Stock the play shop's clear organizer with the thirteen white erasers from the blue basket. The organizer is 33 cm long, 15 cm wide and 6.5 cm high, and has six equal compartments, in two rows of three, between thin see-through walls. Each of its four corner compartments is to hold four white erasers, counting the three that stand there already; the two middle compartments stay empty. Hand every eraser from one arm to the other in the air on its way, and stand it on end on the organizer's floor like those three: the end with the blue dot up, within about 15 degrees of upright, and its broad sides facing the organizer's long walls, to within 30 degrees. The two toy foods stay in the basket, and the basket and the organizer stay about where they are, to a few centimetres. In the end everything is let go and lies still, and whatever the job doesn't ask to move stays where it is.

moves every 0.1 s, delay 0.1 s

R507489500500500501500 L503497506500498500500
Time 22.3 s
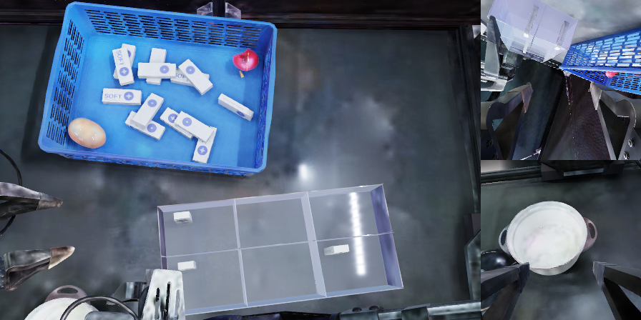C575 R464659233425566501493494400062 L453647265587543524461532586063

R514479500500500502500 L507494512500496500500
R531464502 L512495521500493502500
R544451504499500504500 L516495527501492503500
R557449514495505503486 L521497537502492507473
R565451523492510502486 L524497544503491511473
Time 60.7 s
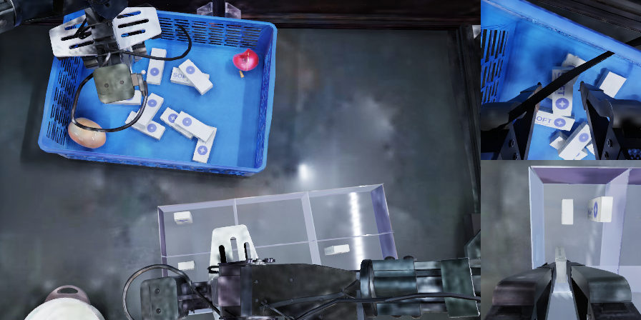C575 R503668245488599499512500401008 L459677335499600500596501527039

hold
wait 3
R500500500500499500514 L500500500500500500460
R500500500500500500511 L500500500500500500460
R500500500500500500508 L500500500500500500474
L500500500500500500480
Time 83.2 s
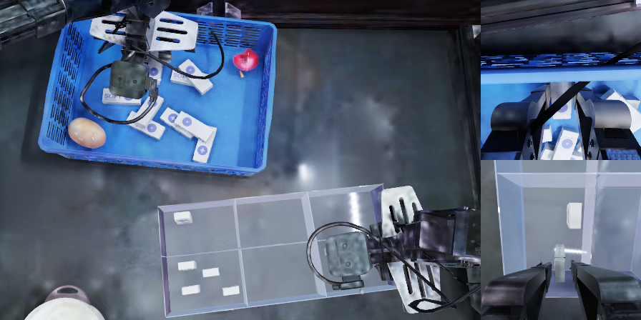C575 R556669258489599499513500401017 L473680337500600499599500488020

R491481502501500504500 L505476505503500497490
R493470502501501504500 L505458505503500497490
R496462501501500503500 L505443504503500497490
R498458506497509502500 L517434496501496496490
R499458512494517501500 L529431489499491494490
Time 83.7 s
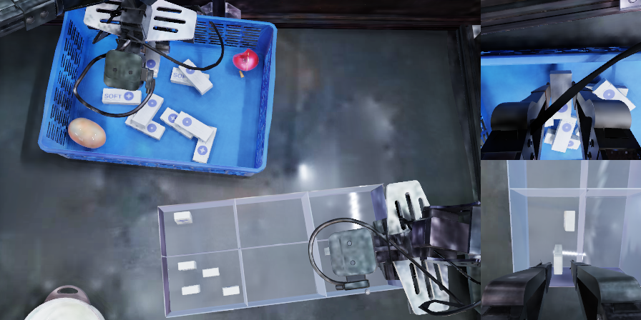C575 R554658258486599499512500401017 L473668338500600499599500489020

R497462528489530500500 L547441477494478490490
R496466539485538499500 L561450467490467487490
R493467550481544500531 L563462465484458485490
R491468556479546501531 L559471467479454484490
R489470561478546503519 L549475476475452485490
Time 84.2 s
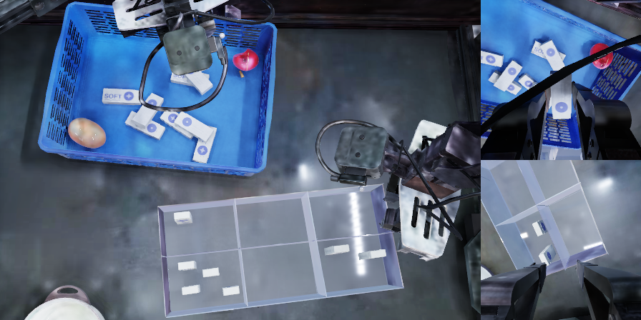C575 R552644274484597485457479412045 L494650327519597487589488544020

R487471563477546505500 L543477483473452485490
R485473565476546506500 L538482483469453487490
R483474565476545507500 L535485484466454489490
R482476565475543509500 L532487486462456491490
R480478564475542511500 L531488488460459491490
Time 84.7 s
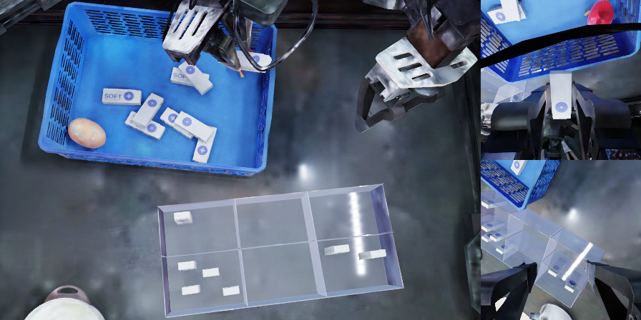C575 R546635299464589470417455466047 L509645320547584472540508591020

R478482558476539512500 L529485489462465492490
R477485551477536513500 L528483490464471493490
R474495531481528512500 L526485485473482495490
R472503514485522511500 L523490480481490496490
R474507500491513507500 L516494484490496497490
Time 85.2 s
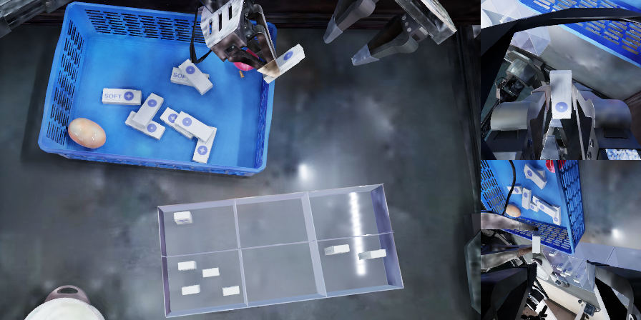C575 R536632320436571469423443530047 L519641316569562462500553585020

R477511491496505504500 L511497488496499498490
R483509489 L507498492
R487506491 L504497495
R493503494500500501483 L504495496
R496501495500500501483 L504494496
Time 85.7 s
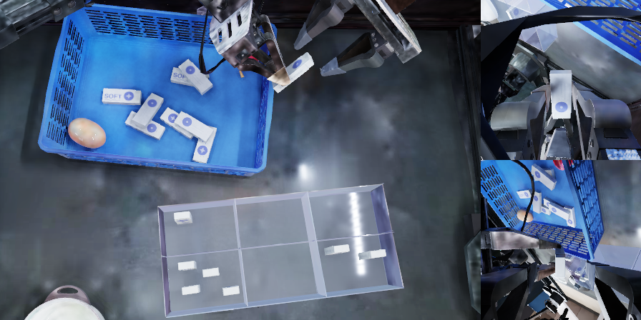C575 R528636318431567471428443539041 L522642313570559460498558582020

R497500496500500501489 L504494496
R499499497 L504494496
R499498497 L503495497
R499497497 L502496498
R500497497 L502496498
